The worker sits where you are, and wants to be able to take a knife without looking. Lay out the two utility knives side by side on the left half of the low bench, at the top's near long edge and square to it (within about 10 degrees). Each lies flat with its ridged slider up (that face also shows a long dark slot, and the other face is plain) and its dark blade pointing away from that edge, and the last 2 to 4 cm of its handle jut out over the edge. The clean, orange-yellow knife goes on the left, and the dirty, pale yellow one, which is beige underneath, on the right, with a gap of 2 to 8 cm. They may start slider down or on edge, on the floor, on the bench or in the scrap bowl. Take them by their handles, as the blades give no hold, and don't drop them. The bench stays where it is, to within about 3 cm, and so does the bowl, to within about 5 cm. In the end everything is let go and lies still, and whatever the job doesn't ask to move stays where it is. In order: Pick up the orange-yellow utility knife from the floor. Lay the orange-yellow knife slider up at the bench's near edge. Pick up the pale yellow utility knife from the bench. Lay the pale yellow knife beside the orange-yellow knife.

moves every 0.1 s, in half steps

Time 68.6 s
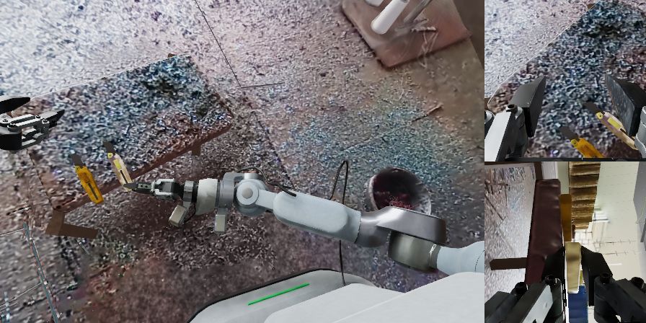C568 R449654287400498507502400500013e604621252 L431604308515568572596509472053e421495184

R495500504500496500490
R492494507500492500490
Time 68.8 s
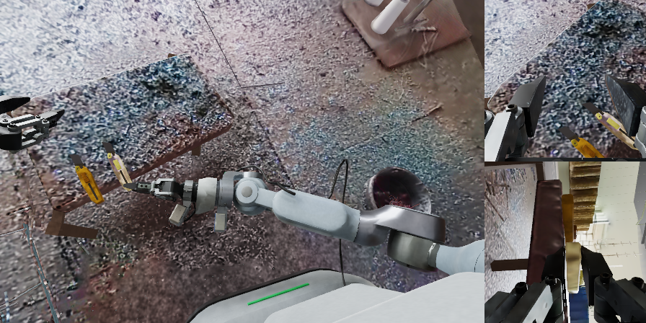C568 R449654288400498505502400500013e603621254 L431604308515568572596509472053e421495184

R493496510500492500490e492488538
R492498507499494502490e492488538
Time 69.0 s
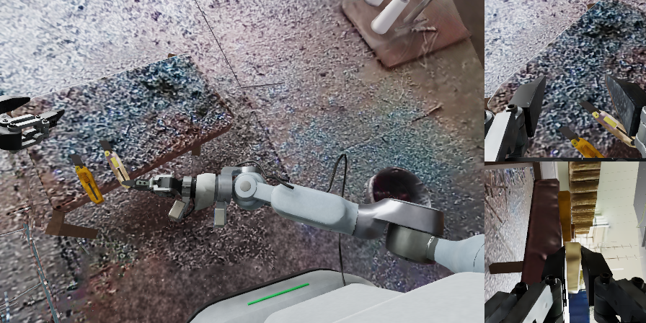C568 R448654289400498502502400501013e603620257 L431604308515568572596509472053e421495184

R496502503
R501504503
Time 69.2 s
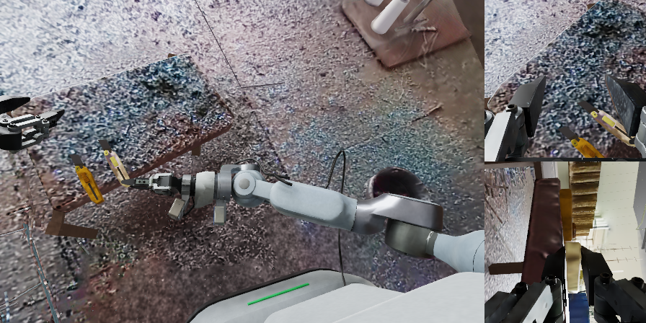C568 R448654289400498502502400500013e602619259 L431604308515568572596509472053e421495184

R501500498500500500533
R501498498502500501533
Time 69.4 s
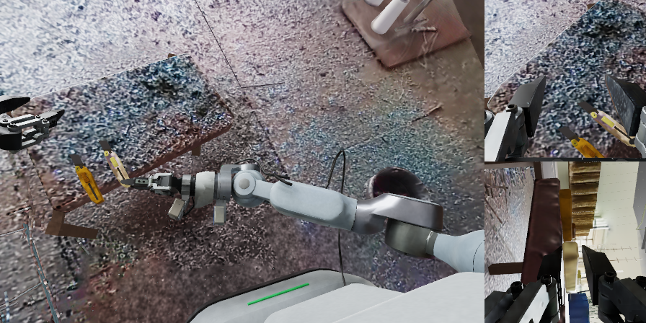C568 R448654289400498502502400500027e602619259 L431604308515568572596509472053e421495184

R501500498502500501527
R500502500500500500510
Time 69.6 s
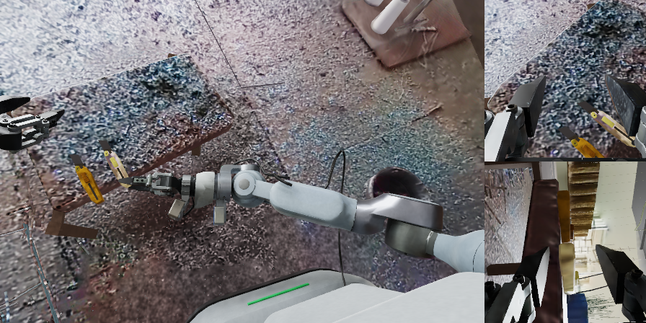C568 R448654289400497501503400500044e602619259 L431604308515568572596509472053e421495184

hold
hold
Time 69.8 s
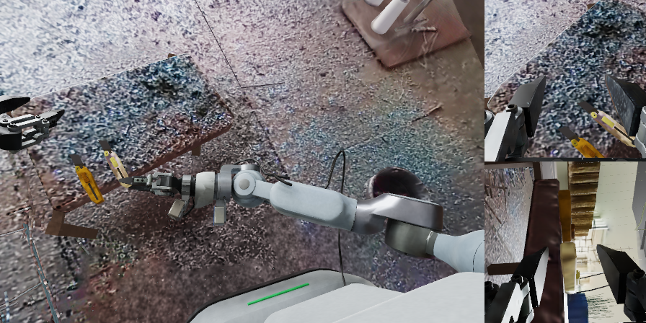C568 R448654289400498502502400500045e602619259 L431604308515568572596509472053e421495184

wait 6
R519500498500498500500
R538500497
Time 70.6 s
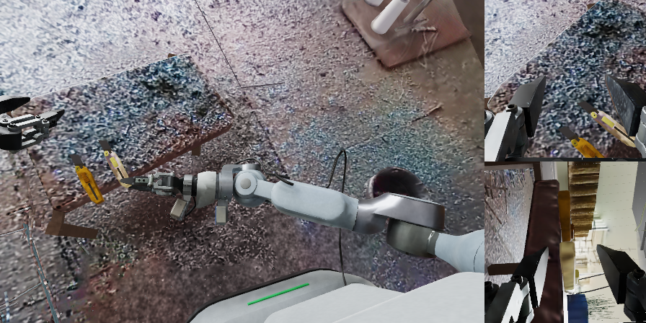C568 R448654289400498501502400500046e603619259 L431604308515568572596509472053e421495184

R565498491504488497500
R582490481504480497500
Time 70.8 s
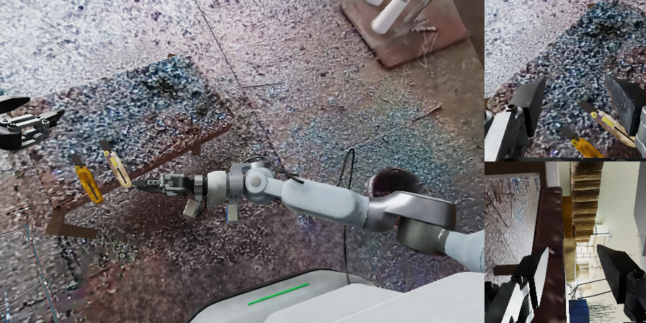C568 R457654287400499495501400499046e611617261 L431604308515568572596509472053e421495184

R579474495503490499500
R568460499
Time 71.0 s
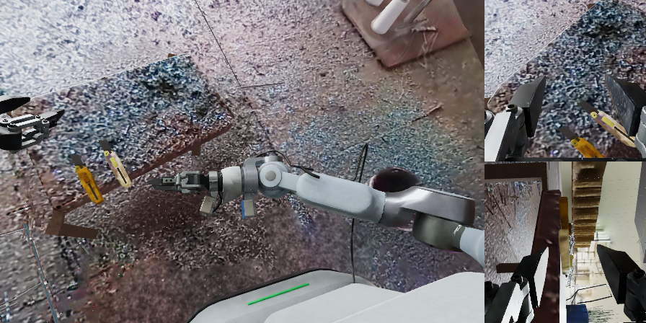C568 R465652288400500493500400498046e618615262 L431604308515568572596509472053e421495184

R544462498498508504500
R527472505495518504500
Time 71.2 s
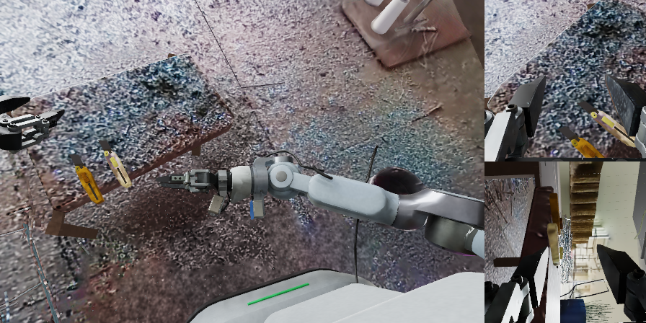C568 R469649289400499496501400498046e623614261 L431604308515568572596509472053e421495184

R513484497496512503500
R507494495
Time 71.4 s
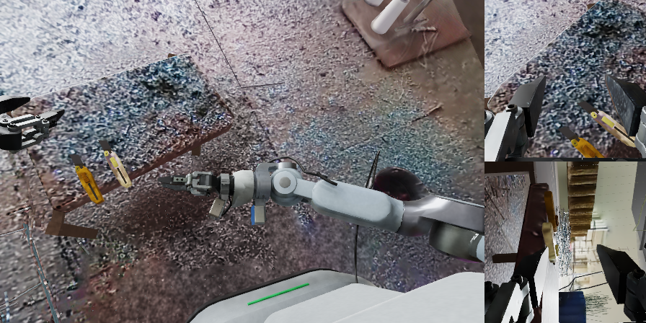C568 R470647288400498501502400500046e625615257 L431604308515568572596509472053e421495184

hold
hold
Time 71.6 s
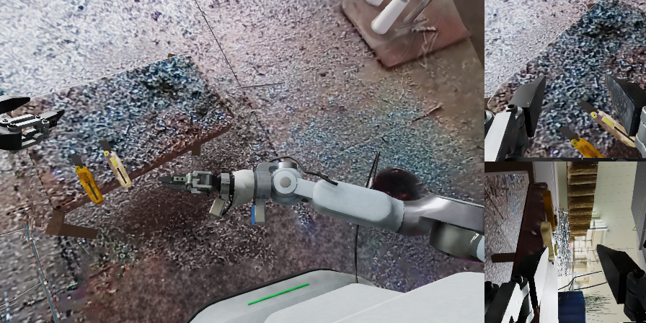C568 R470647288400498501502400500046e625615257 L431604308515568572596509472053e421495184

hold
hold
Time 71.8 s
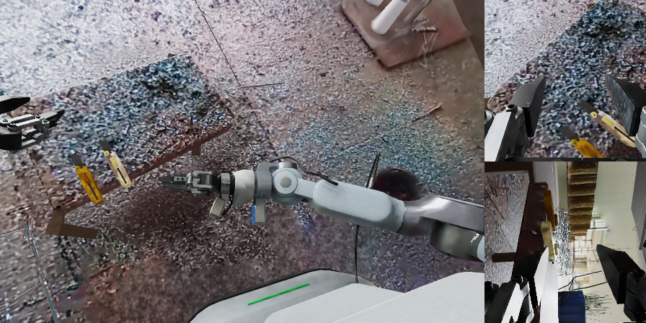C568 R470647288400498501502400500046e625615257 L431604308515568572596509472053e421495184

hold
hold
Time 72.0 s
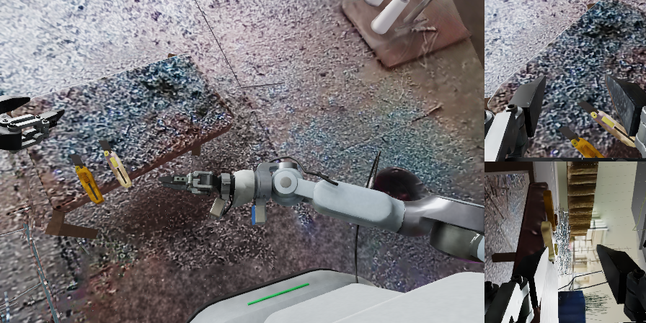C568 R470647288400498501502400500046e625615257 L431604308515568572596509472053e421495184

hold
hold
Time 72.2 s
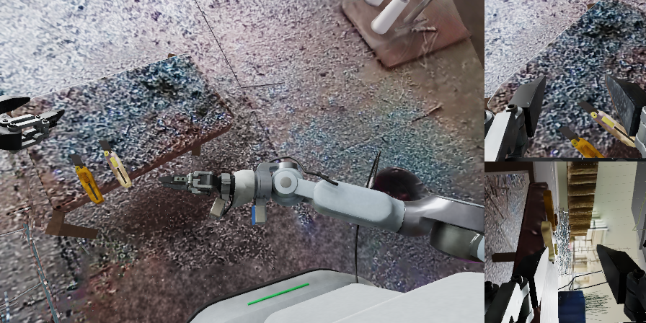C568 R470647288400498501502400500046e626615257 L431604308515568572596509472053e421495184

hold
hold
